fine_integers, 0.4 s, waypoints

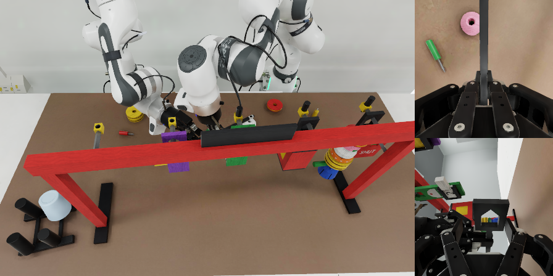R 547 -35 178, 68 73 4, -6 11 -99, 70. L 530 13 180, -10 20 -97, 90 43 0, 10. Camera 1047 -42 876, -58 3 -81, 3 100 2
54742,-3480,17833,-14102,6579,-5007,6956,53000,1329,18041,-15665,-24938,-1770,1026

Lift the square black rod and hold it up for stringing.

55489,-3239,16769,-14084,6690,-5073,2580,52978,1382,18048,-15679,-24943,-1762,0
